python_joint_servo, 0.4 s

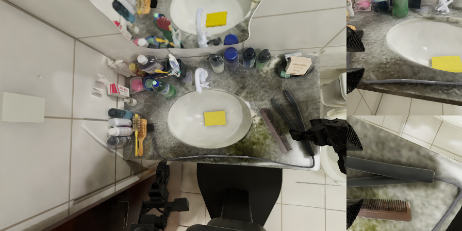R joints -20 -64 35 -115 83 -68 26, 311 -239 50, 12 27 -95, -45 87 19, 74. L joints 86 23 3 -145 -67 22 -5, 132 304 85, 70 7 -71, -70 -13 -70, 25. Camera 308 -5 982, 5 29 -95, 2 -96 -29
right.servo_j([-0.350, -1.110, 0.616, -2.004, 1.455, -1.188, 0.461])
right.gripper.move(0.074)
left.servo_j([1.499, 0.400, 0.056, -2.530, -1.167, 0.383, -0.090])
left.gripper.move(0.025)

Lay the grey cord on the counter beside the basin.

right.servo_j([-0.363, -1.248, 0.534, -2.092, 1.267, -1.212, 0.515])
left.servo_j([1.529, 0.408, 0.070, -2.542, -1.135, 0.355, -0.057])
left.gripper.move(0.026)
